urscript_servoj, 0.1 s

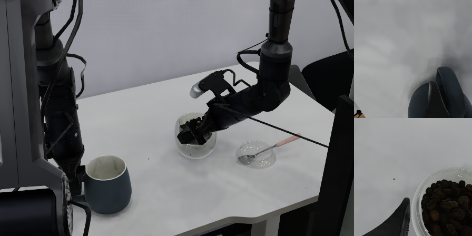R joints 24 134 -41 -3 -49 0, 377 -115 70, 67 37 -65, 48 -88 0, 100. L joints -18 127 -61 -2 28 -94, 321 185 58, 0 -3 -100, 97 -23 1, 41. Camera -435 326 669, 76 -37 -53, -43 -90 0
servoj([0.4143, 2.3395, -0.7130, -0.0606, -0.8627, 0.0033]) # right
rq_move(0) # right
servoj([-0.3064, 2.2082, -1.0587, -0.0298, 0.4922, -1.6474]) # left
rq_move(150) # left

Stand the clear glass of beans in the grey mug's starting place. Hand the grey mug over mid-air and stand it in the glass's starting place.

servoj([0.4257, 2.3596, -0.7352, -0.0430, -0.8446, 0.0032]) # right
servoj([-0.2967, 2.2375, -1.0445, -0.0380, 0.4567, -1.6235]) # left
rq_move(153) # left
